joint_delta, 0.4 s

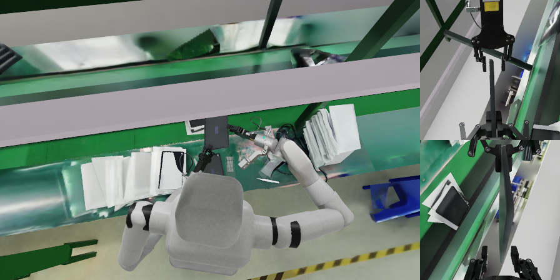R joints 32 59 -38 -118 -33 -25 27, 422 -58 288, 44 81 -38, -3 44 90, 35. L joints 36 16 31 -127 74 8 17, 332 31 249, 91 -36 22, 5 -42 -90, 6. Camera -4 13 1210, 36 2 -93, 10 -99 2

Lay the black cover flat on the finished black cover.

R517449478521477507512497 L500500500500500500500494
